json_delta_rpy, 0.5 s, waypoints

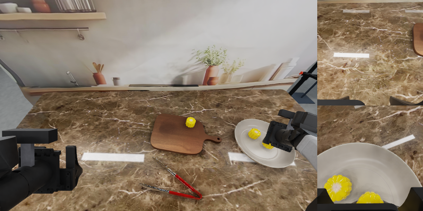R 483 -512 34, 58 -29 -76, -45 -89 0, 40. L 297 252 204, 70 0 -71, 0 -100 0, 74. Camera 160 -7 625, 69 0 -73, 0 -100 0

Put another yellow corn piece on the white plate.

{"right": {"position": {"x": 4.6, "y": -2.1, "z": -10.4}, "rotation": {"roll": -0.1, "pitch": -0.2, "yaw": 0.4}, "grip": 0.82}, "left": {"position": {"x": -0.1, "y": 0.6, "z": 0.1}, "rotation": {"roll": -0.5, "pitch": 0.1, "yaw": 0.7}}}
